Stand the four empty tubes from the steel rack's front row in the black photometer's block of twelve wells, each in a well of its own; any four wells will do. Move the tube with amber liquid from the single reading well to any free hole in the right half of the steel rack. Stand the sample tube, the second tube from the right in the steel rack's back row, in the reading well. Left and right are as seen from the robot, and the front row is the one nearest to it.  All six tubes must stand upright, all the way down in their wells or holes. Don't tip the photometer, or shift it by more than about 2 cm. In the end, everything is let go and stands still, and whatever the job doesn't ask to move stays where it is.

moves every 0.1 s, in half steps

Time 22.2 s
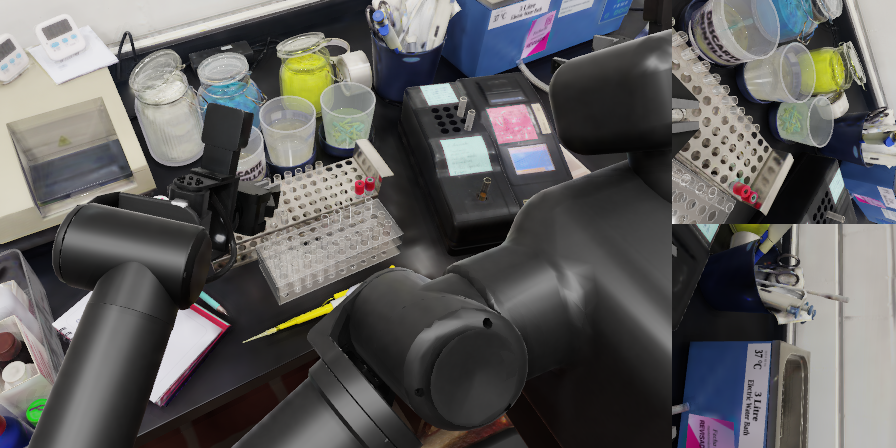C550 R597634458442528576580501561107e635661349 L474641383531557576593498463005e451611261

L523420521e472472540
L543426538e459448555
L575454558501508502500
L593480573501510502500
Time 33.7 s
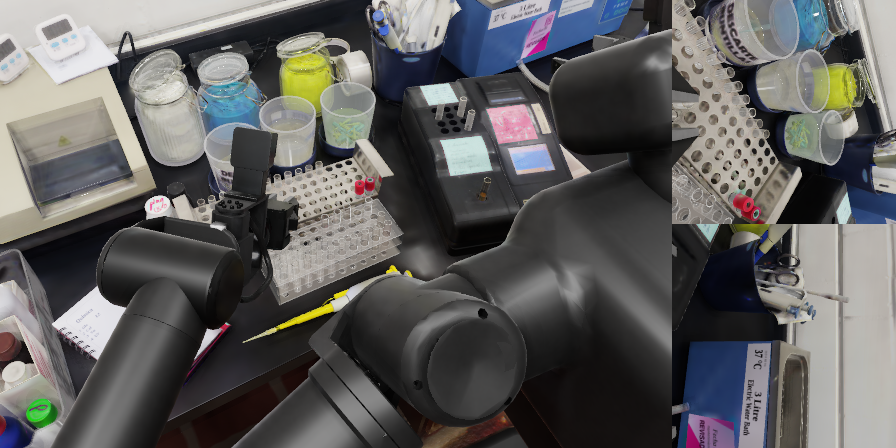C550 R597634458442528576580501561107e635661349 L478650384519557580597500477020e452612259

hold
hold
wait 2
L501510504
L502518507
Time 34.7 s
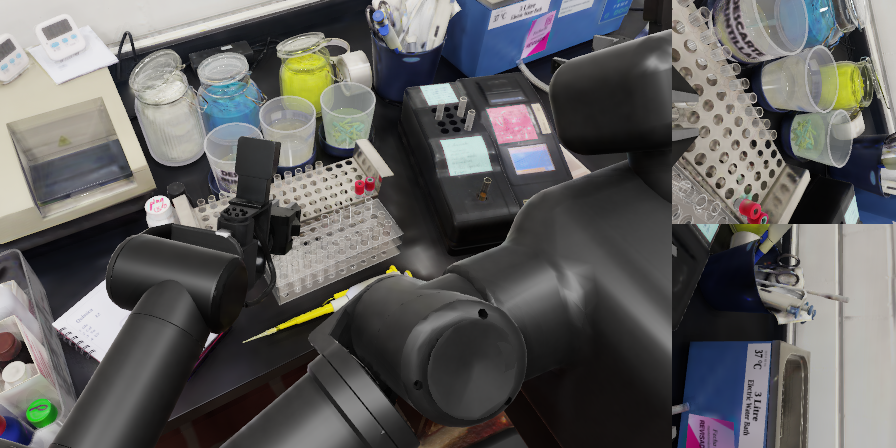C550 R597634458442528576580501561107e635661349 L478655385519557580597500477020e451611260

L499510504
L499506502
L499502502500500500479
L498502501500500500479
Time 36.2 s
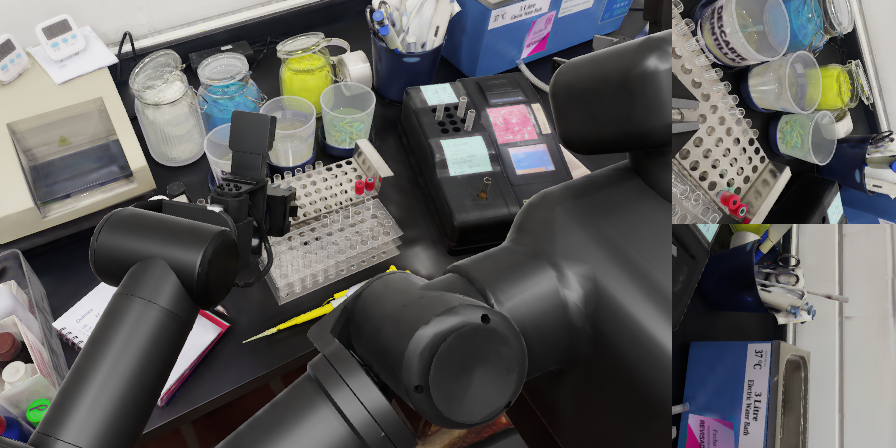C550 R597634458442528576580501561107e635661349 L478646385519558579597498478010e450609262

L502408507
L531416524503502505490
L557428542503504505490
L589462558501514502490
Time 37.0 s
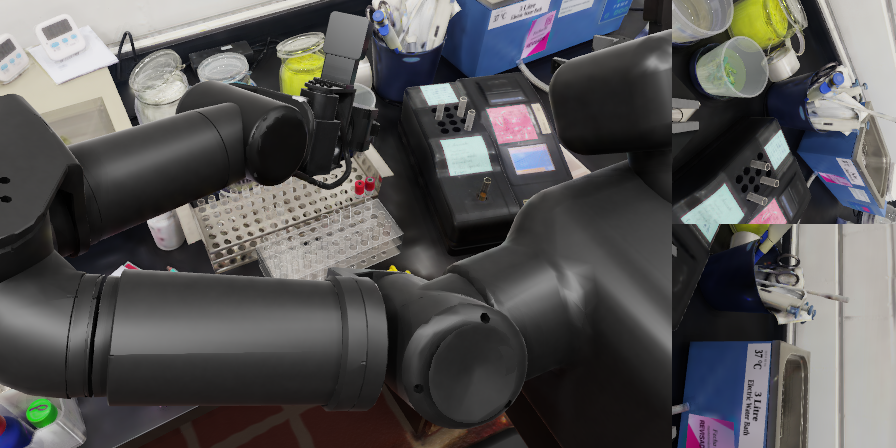C550 R597634458442528576580501561107e635661349 L511628407533556576592500460011e443569302

L623512572498526501490e552430657
L621512571498522501490
L622508574500520500490
L605506560500512500490
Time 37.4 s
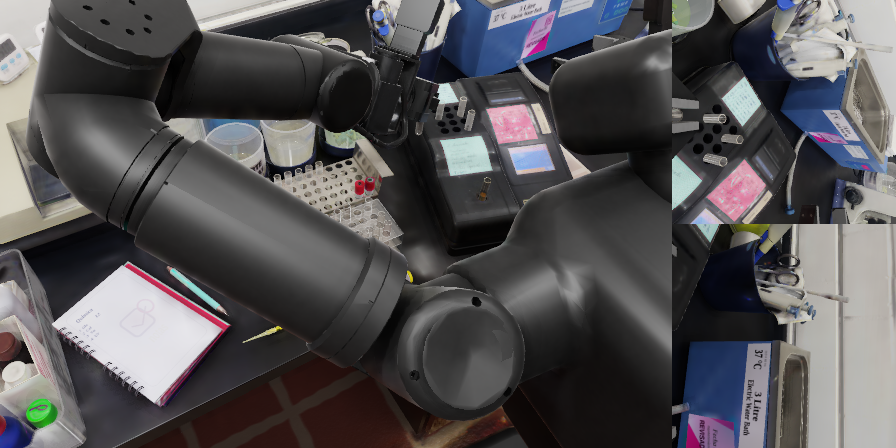C550 R597634458442528576580501561107e635661349 L535630422543557570585500448011e455559330

L587504551
L559502534
L537500521
L516500511
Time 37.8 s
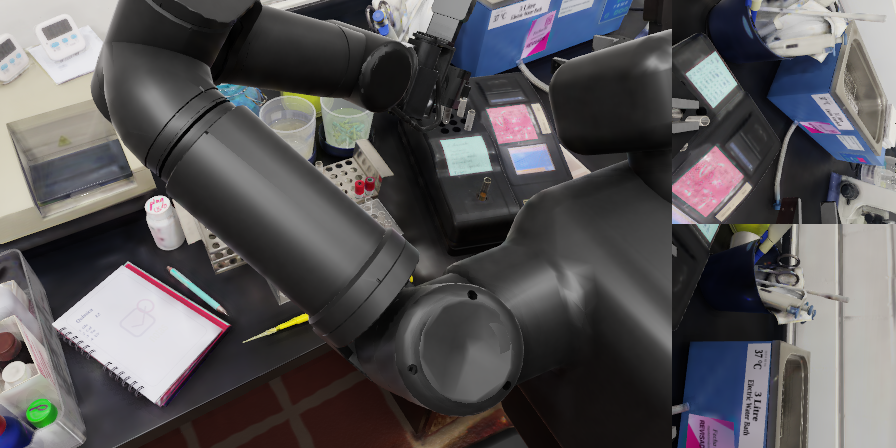C550 R597634458442528576580501561107e635661349 L546630428544557570585500447011e463559341

L508498502
hold
hold
L501506498496502501490
L499514498493502504490
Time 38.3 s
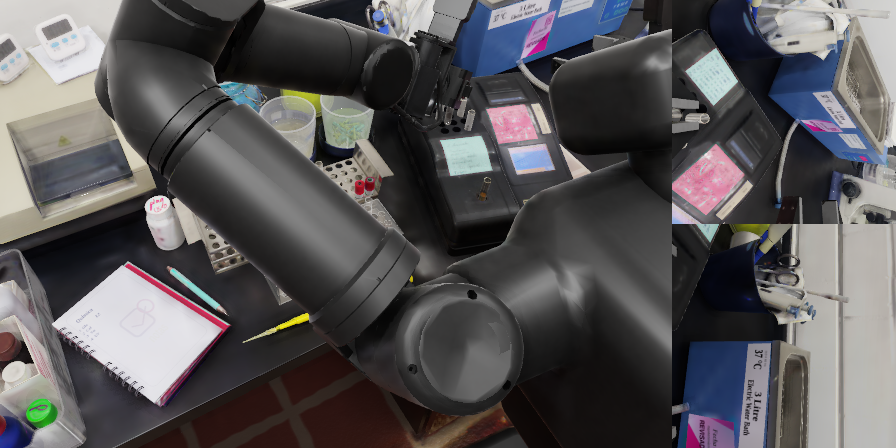C550 R597634458442528576580501561107e635661349 L546631428544559568585499447011e463559342

L499518498
L501520498
L501526498
L501530498
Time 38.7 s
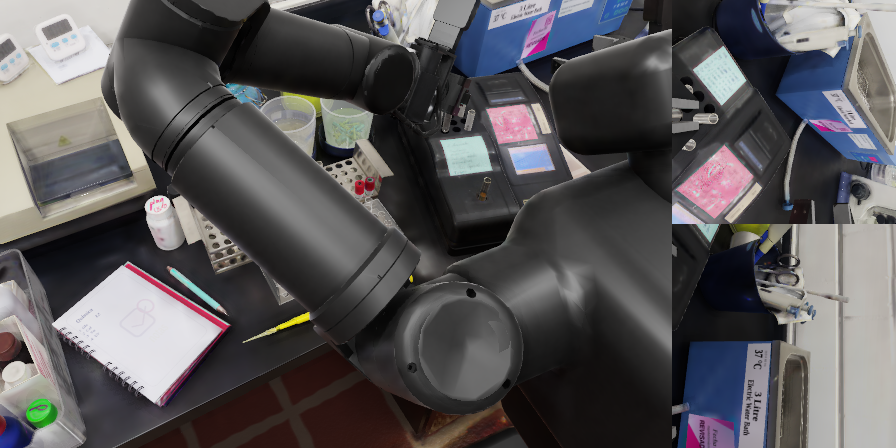C550 R597634458442528576580501561107e635661349 L546634428543560568584500446011e464560343

L500534500
L498538499
L499536498
L499534498
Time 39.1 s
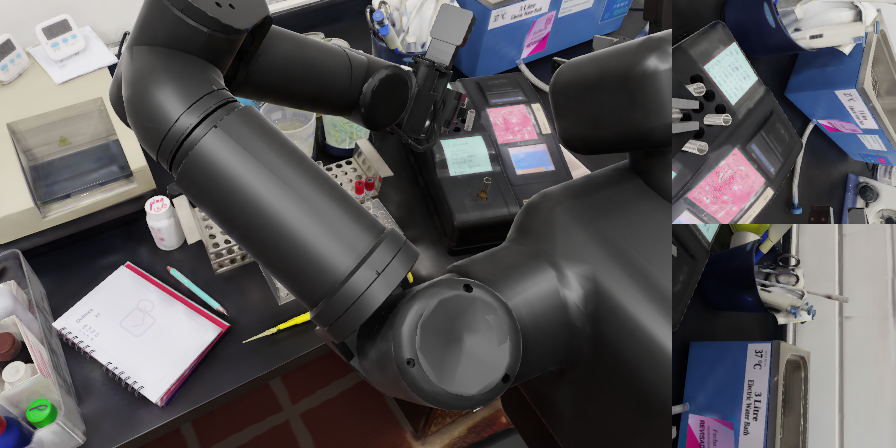C550 R597634458442528576580501561107e635661349 L546641428543560568584500446011e464564345

L501524498
L501518498
L500508500
L500504500
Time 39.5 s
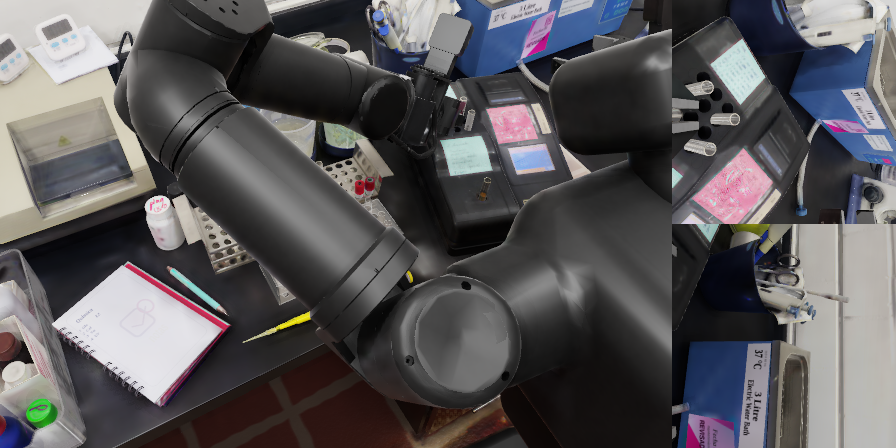C550 R597634458442528576580501561107e635661349 L546644428543560567584500446011e464566346

hold
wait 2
L501502498500500500514
L501502498500500500512
L499484496500500500508
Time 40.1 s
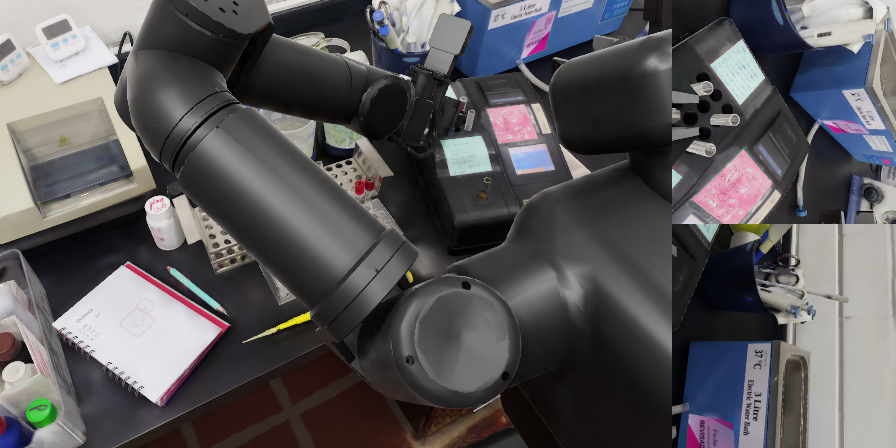C550 R597634458442528576580501561107e635661349 L546644428543560567584500446020e464565346

L496466493
L505460462
L516468432500504500500
L533496395496510501500
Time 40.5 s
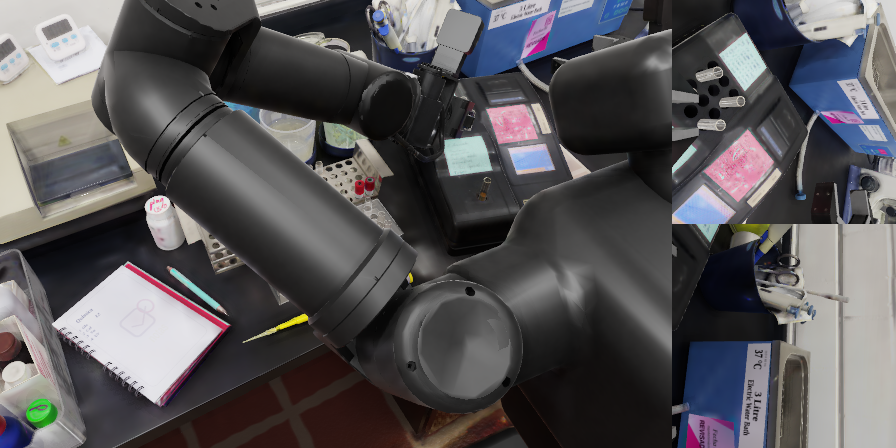C550 R597634458442528576580501561107e635661349 L547639418544561567584500445020e461562342

L541514376494512505500
L541522381494512505500
L533518401495510503500
L522512433498506501500e490516497
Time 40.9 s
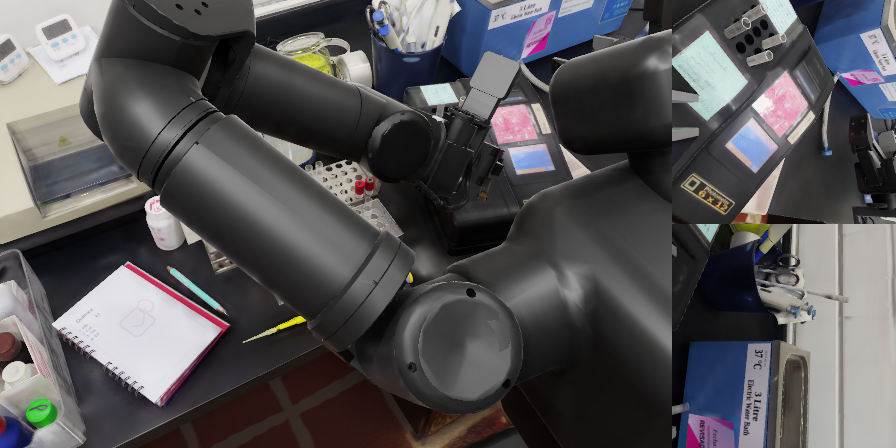C550 R597634458442528576580501561107e635661349 L554642399546564562580501440020e460561340

L515508456e492518500
L508504479
L505500491
hold
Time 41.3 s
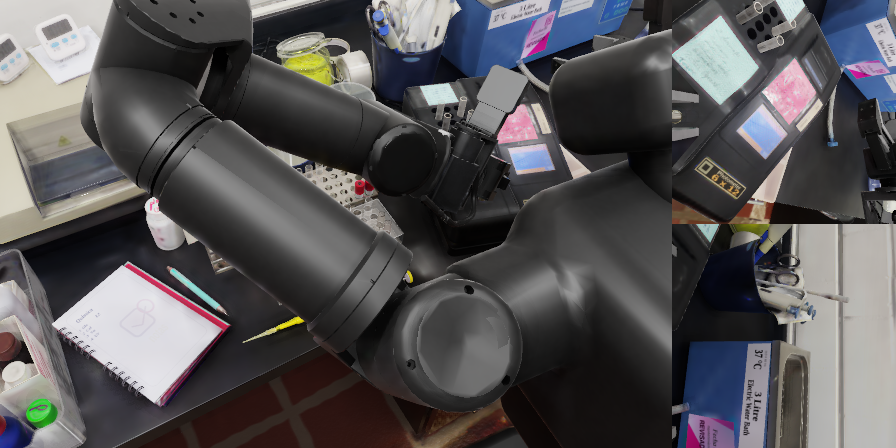C550 R597634458442528576580501561107e635661349 L556643393546564561579501439020e459564340

hold
L503506503
L508514509
L506522508
L503524505
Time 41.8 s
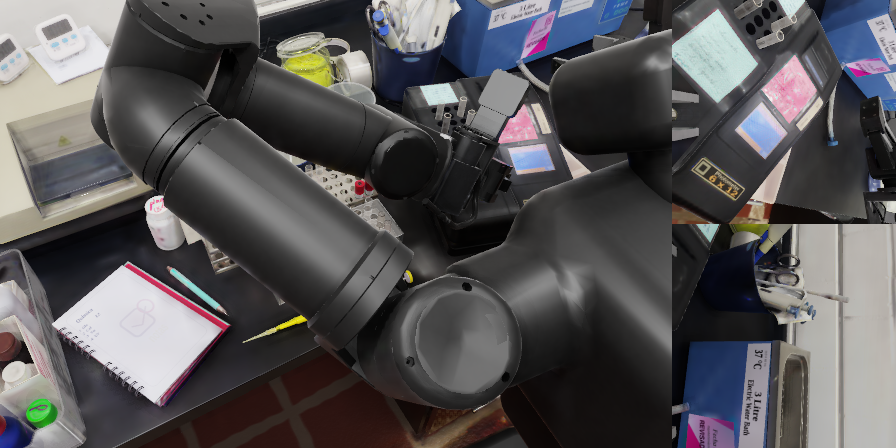C550 R597634458442528576580501561107e635661349 L557646394547564561579500439020e460566342

L501522504
L501518504
L499514502
L500510500
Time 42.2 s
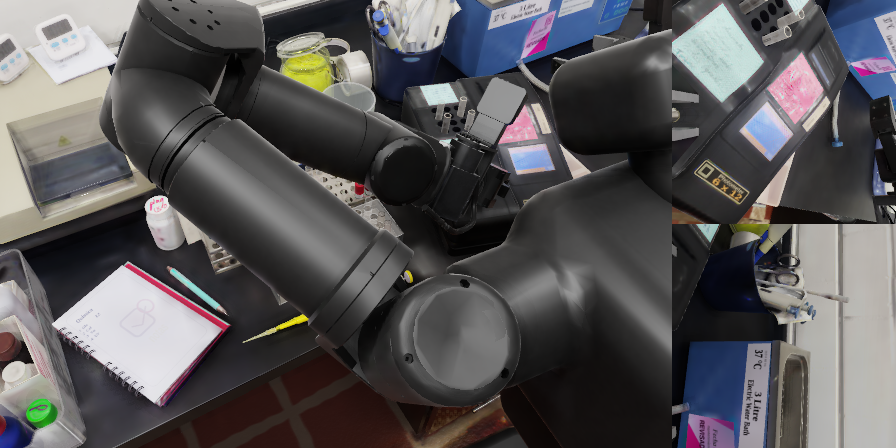C550 R597634458442528576580501561107e635661349 L557649395547564561579500439020e460568344

L499506502500500500479
L499502502500500500479
L500502500498500499490
L500502500498500499490
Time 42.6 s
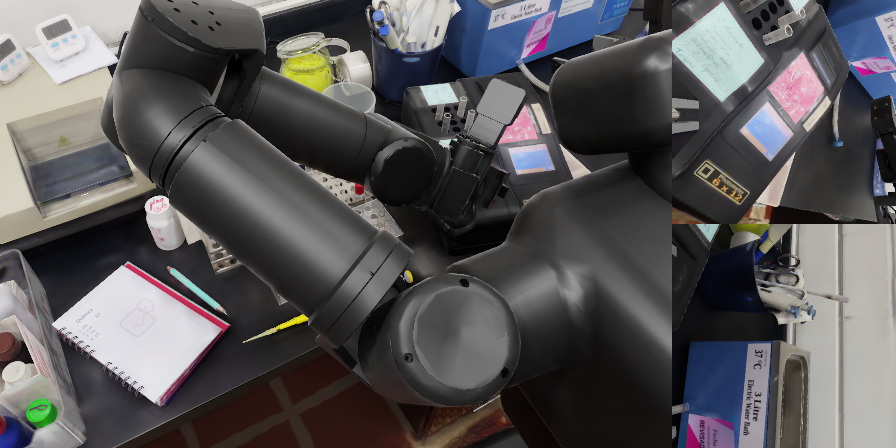C550 R597634458442528576580501561107e635661349 L557649395547564561579500439011e461569344

L498502499500498500490
hold
hold
hold
L500484500
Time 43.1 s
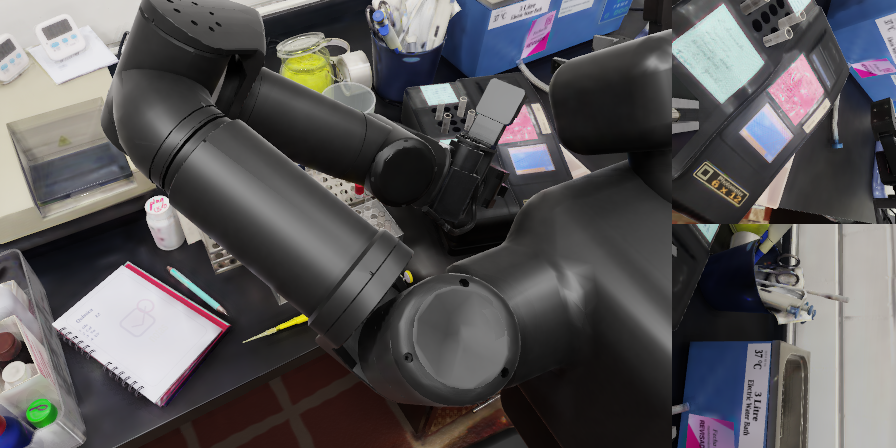C550 R597634458442528576580501561107e635661349 L557649395547564561580500440011e460568344

L500468500
L501438502
L501420502
L484418504
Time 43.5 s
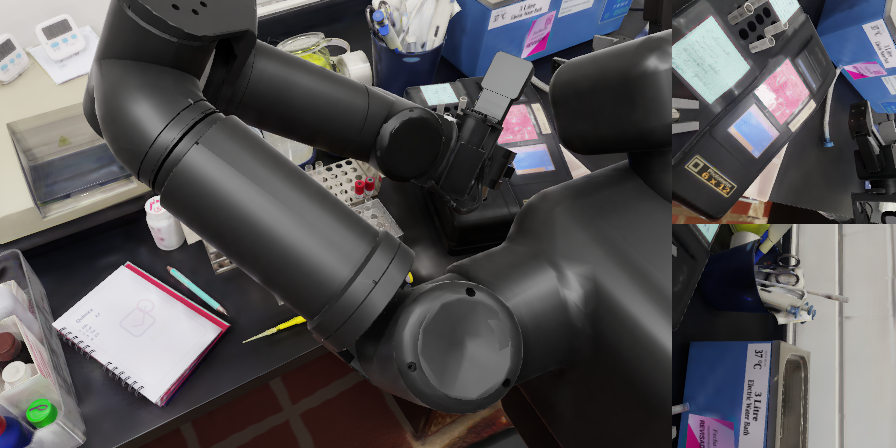C550 R597634458442528576580501561107e635661349 L556638395547565560580499440011e459561338

L465424506
L420452510504506501490
L388476511504512499490
L364494516502512501490
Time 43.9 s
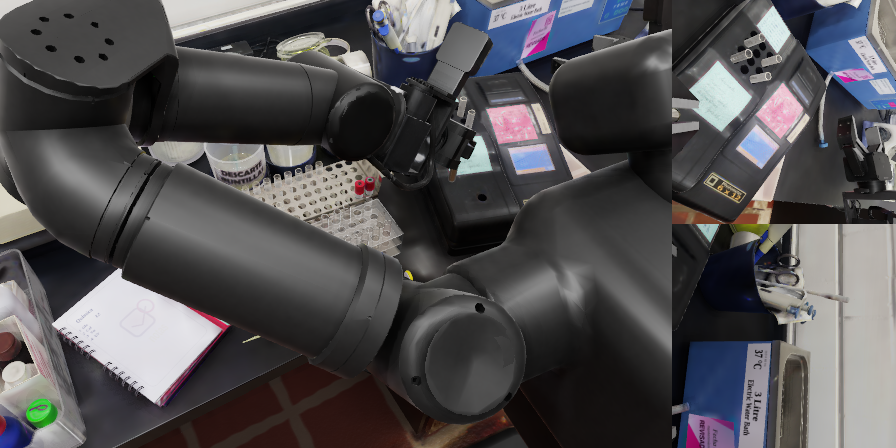C550 R597634458442528576580501561107e635661349 L540631395552564556574499432011e449560318

L362496516502514501490
L359496517502514501490
L360498515502514501490
L366500515502512499490
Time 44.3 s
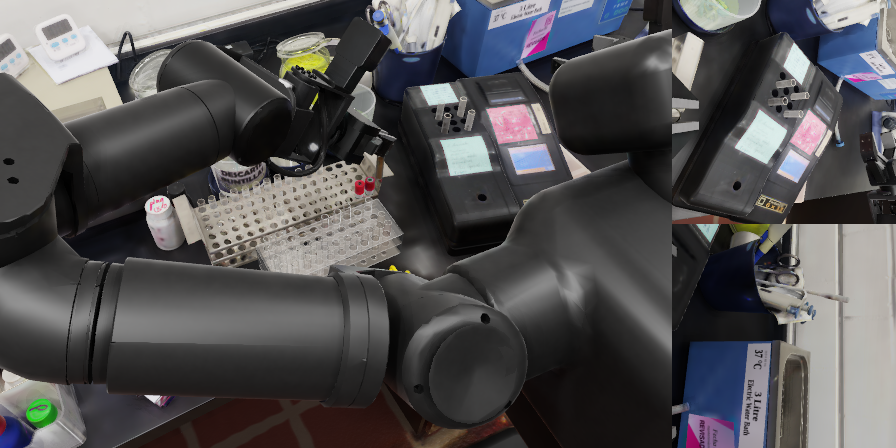C550 R597634458442528576580501561107e635661349 L513631396560564548563500422011e442569299

L373502515502508499490
L405522512
L436540510502498501490
L472542502
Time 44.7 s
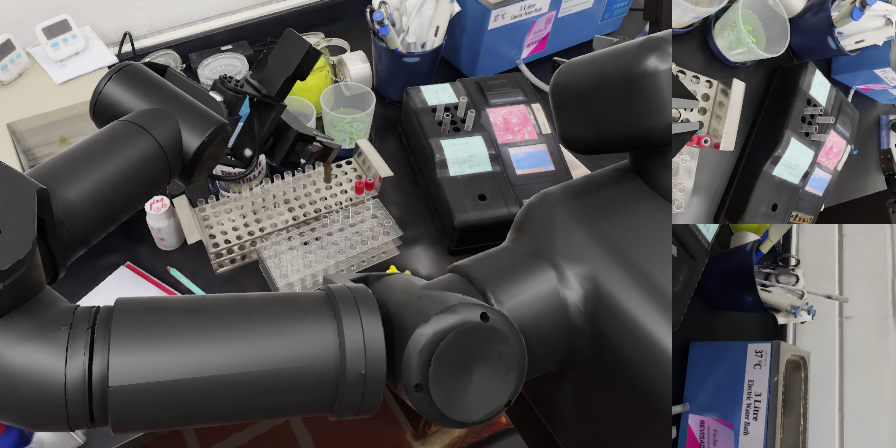C550 R597634458442528576580501561107e635661349 L496637398561564547561500421011e440576294

L489532503
L498514501
L498504501
L499498504
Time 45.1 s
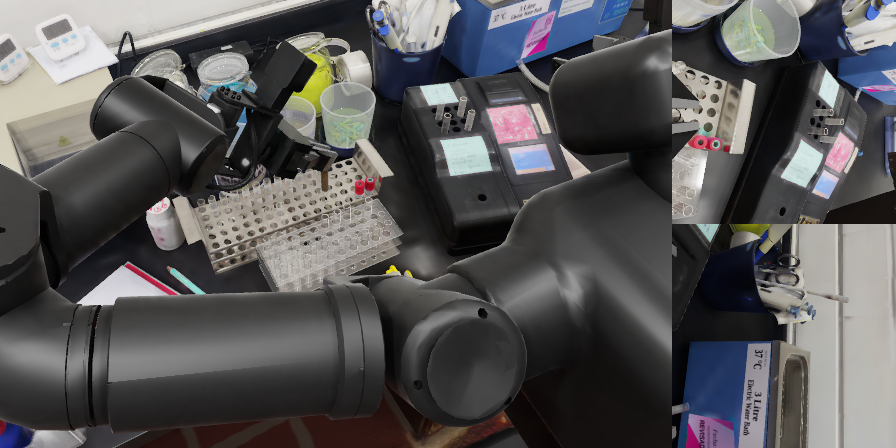C550 R597634458442528576580501561107e635661349 L495640398561564547561500421011e440577294

L499498504
L499498504
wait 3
L496506501
L492514500
L492522498
L497526497
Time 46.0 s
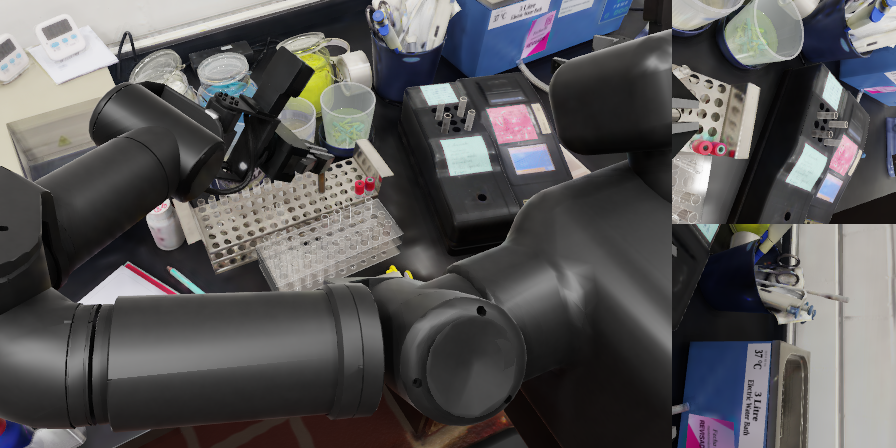C550 R597634458442528576580501561107e635661349 L494642398561564547561501421011e440577294

L499528498
L499530498
L499534498
L498544493
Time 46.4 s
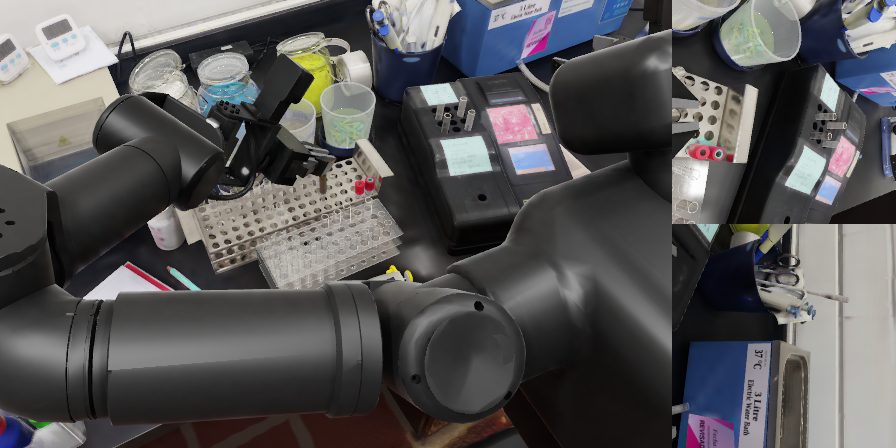C550 R597634458442528576580501561107e635661349 L495644400562561549560503420011e440578296

L495554488493500502490
L490564485489498503490
L487574481486498504490
L484582477486496504490
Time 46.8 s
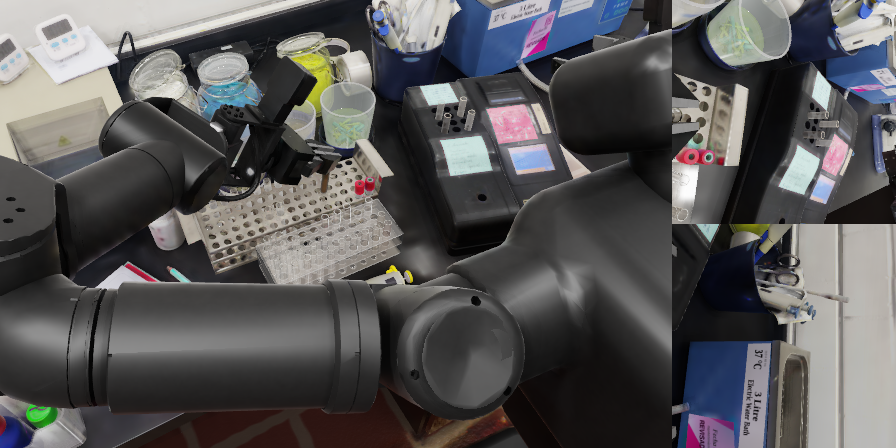C550 R597634458442528576580501561107e635661349 L497645402564557550559505419011e440579298

L479584473484496506490
L476584470481496507490
L477582466479496506490
L492554471485498502490
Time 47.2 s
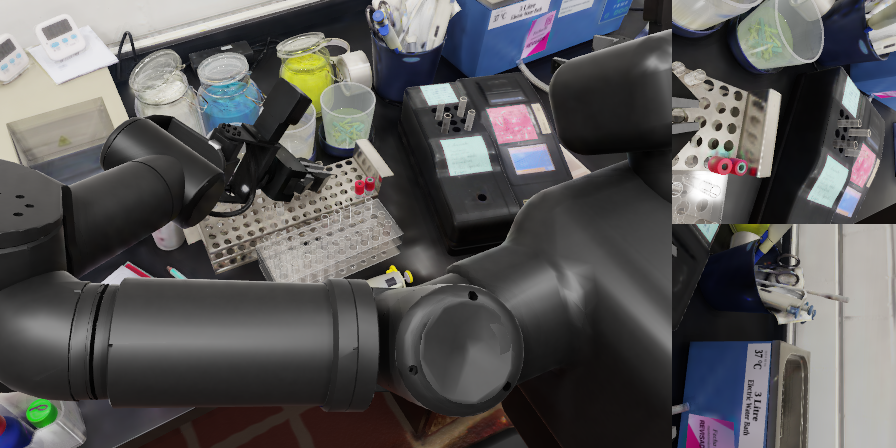C550 R597634458442528576580501561107e635661349 L493654401560562550562503421011e440580300

L506520479492502500490
L506520479492502500490
L508520479492502500490
L508520479492502500490
L506520479492502500490
L506520479492502498490
L503514488492502500490
L501508496492502500490
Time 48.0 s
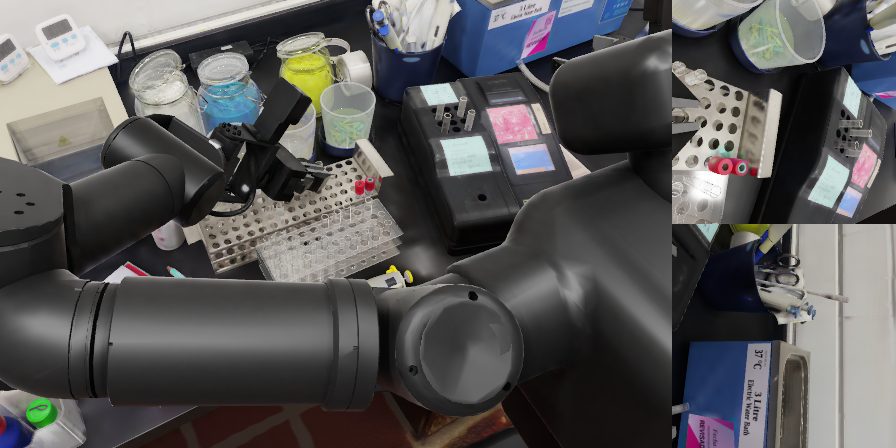C550 R597634458442528576580501561107e635661349 L493654401560562550562503421011e440580300

L498504501492502500490
L496500507494500500490
L496500505
hold
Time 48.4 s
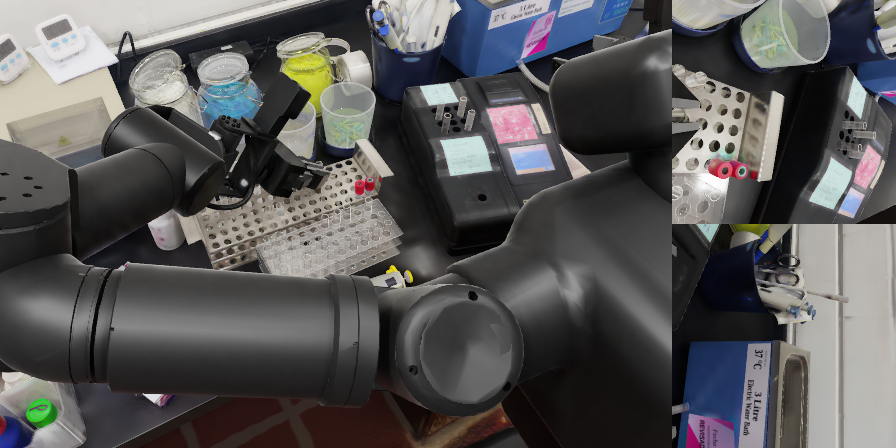C550 R597634458442528576580501561107e635661349 L492654402561564547561500421011e440578303

hold
hold
L498510499
L498522499
L500522500
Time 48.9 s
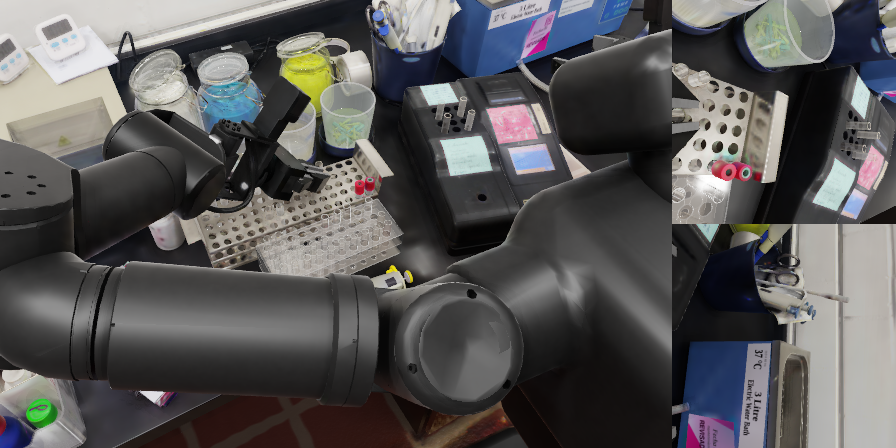C550 R597634458442528576580501561107e635661349 L492656402561564546561500421011e440579303

L500518500
L500510500
L498504499
hold
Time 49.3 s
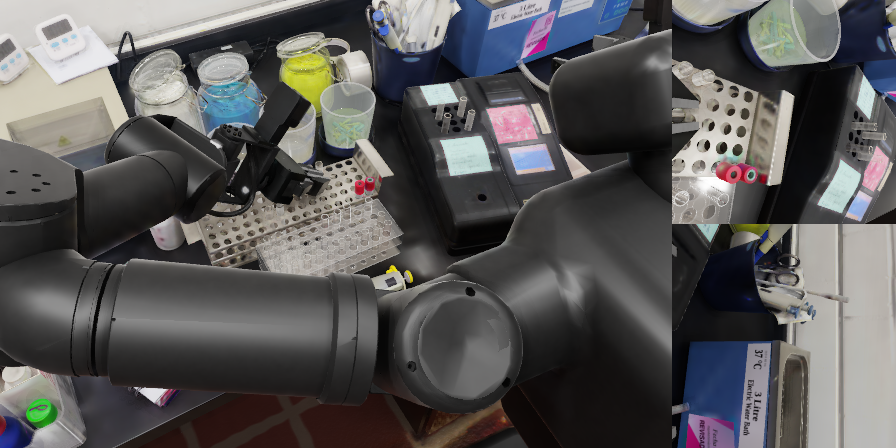C550 R597634458442528576580501561107e635661349 L492658402561565546561499421011e440580304

hold
L500504500
L500508500
L500506500500500500514
L498502499500500500511
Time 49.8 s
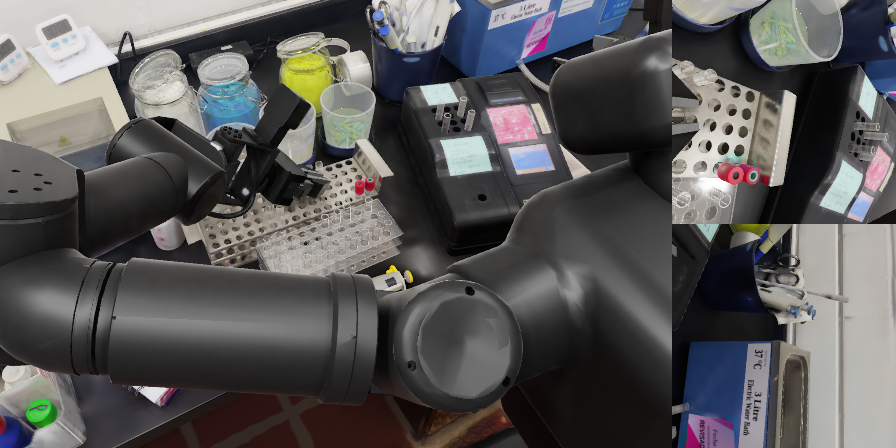C550 R597634458442528576580501561107e635661349 L492659402561565546561499421012e440580304

L500500500500500500508
hold
hold
hold
L499486498
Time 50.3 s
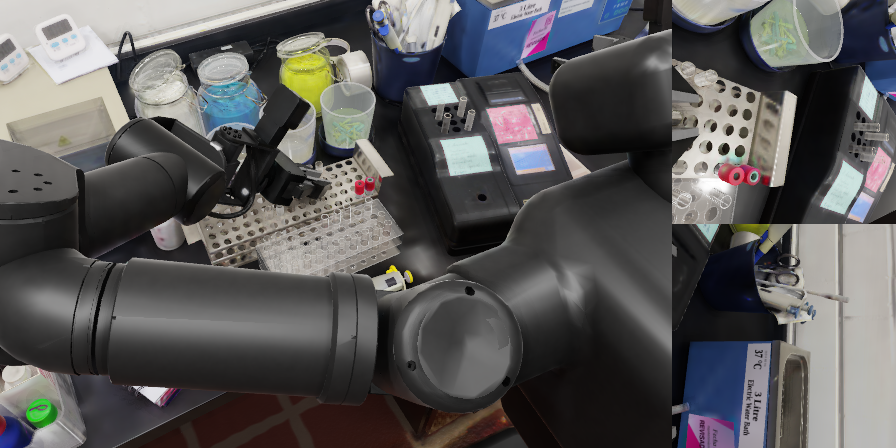C550 R597634458442528576580501561107e635661349 L492659402561565546561500421020e440580304

L497472497
L493458502499504502500
L491450508499508502500
L483464530498524508500
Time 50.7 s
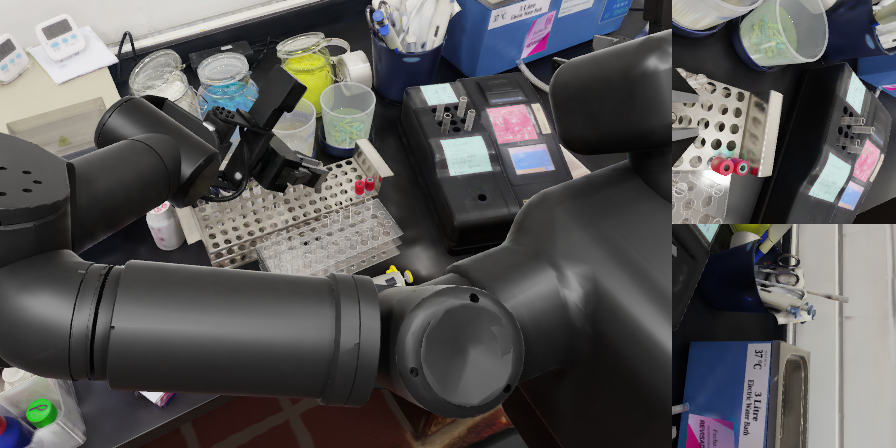C550 R597634458442528576580501561107e635661349 L491652402562565543558499419020e440577303

L475486549496542513500
L479500544497530510500
L485508531499510504500
L492506512
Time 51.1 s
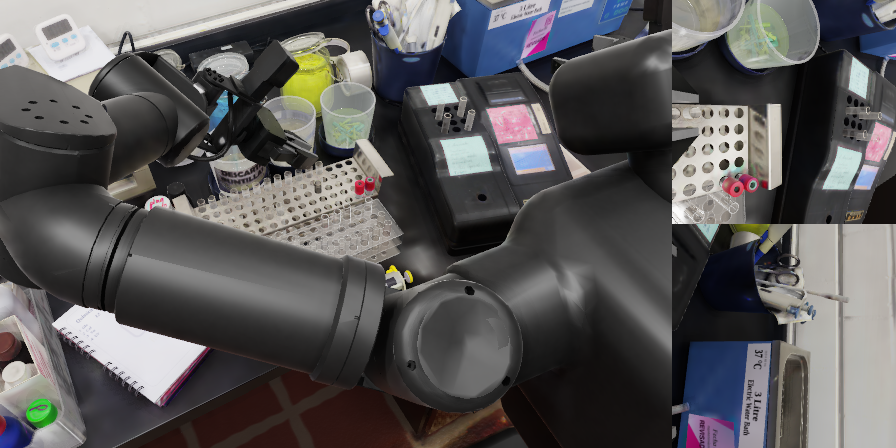C550 R597634458442528576580501561107e635661349 L487651410565570529541500409020e444574317

L499500504
hold
hold
L503508503
L507518504
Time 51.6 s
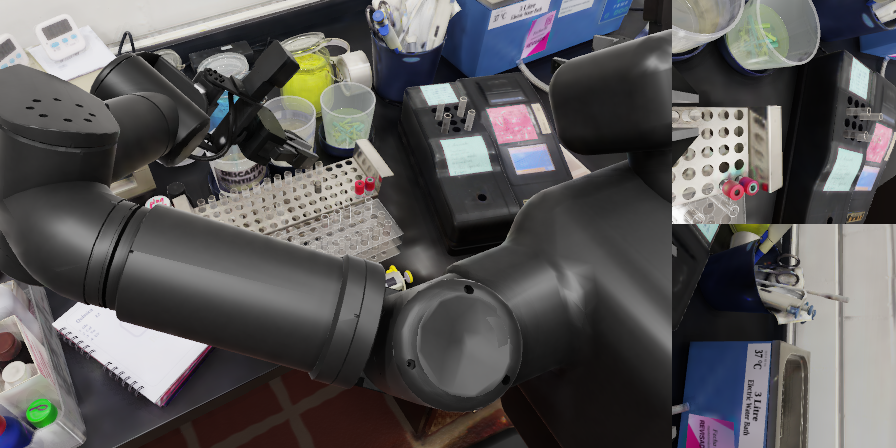C550 R597634458442528576580501561107e635661349 L487652410565570529541500409020e444574318

L508524502
L508522502
L506518502
L504516501
